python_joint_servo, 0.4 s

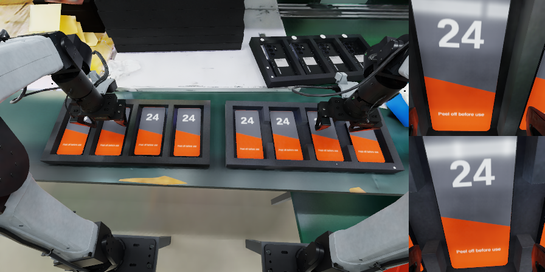R joints -17 110 82 -63 2 -15, 334 -339 76, -2 -2 -100, -4 -100 2, 89. L joints 12 108 79 -63 1 8, 326 300 72, -4 -2 -100, 7 -100 1, 87. Camera 59 8 561, 43 3 -90, 4 -100 -1
right.servo_j([-0.303, 1.917, 1.423, -1.091, 0.028, -0.258])
right.gripper.move(0.089)
left.servo_j([0.218, 1.883, 1.372, -1.103, 0.010, 0.142])
left.gripper.move(0.087)

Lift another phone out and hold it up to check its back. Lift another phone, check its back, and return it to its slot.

right.servo_j([-0.316, 1.956, 1.381, -1.005, 0.006, -0.326])
right.gripper.move(0.090)
left.servo_j([0.239, 1.907, 1.322, -1.006, -0.006, 0.209])
left.gripper.move(0.083)
